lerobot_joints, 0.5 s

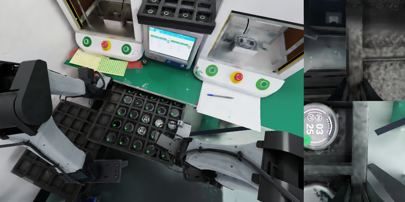R joints 63 86 15 -15 23 78, 128 -126 -50, 37 -13 -92, -28 -96 2, 15. L joints 8 114 49 -3 13 22, 376 247 -50, 39 -16 -91, -29 -96 5, 15. Camera 52 2 569, 42 0 -91, 0 -100 0
{"right_j1.pos": 62.6, "right_j2.pos": 85.9, "right_j3.pos": 14.9, "right_j4.pos": -15.2, "right_j5.pos": 23.1, "right_j6.pos": 77.9, "right_grip.pos": 15, "left_j1.pos": 7.8, "left_j2.pos": 114.3, "left_j3.pos": 49.4, "left_j4.pos": -3.3, "left_j5.pos": 12.5, "left_j6.pos": 21.6, "left_grip.pos": 15}

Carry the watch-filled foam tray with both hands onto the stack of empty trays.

{"right_j1.pos": 62.5, "right_j2.pos": 79.2, "right_j3.pos": 16.7, "right_j4.pos": -24.0, "right_j5.pos": 22.6, "right_j6.pos": 77.9, "right_grip.pos": 0, "left_j1.pos": 7.7, "left_j2.pos": 111.2, "left_j3.pos": 50.8, "left_j4.pos": -8.2, "left_j5.pos": 12.2, "left_j6.pos": 21.1, "left_grip.pos": 0}
